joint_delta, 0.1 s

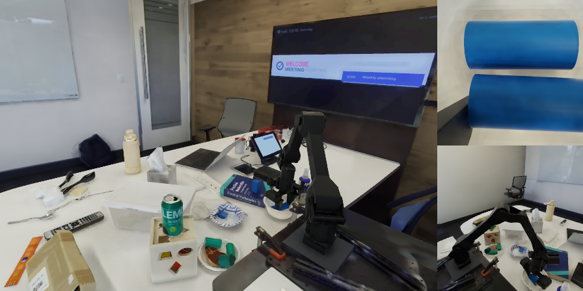R joints -46 139 77 -30 -1 -35, 264 -271 46, -1 4 -100, -19 -98 -3, 56. Camera -179 566 636, 68 -65 -33, -68 -73 4

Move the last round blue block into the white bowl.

R499509502506500501459
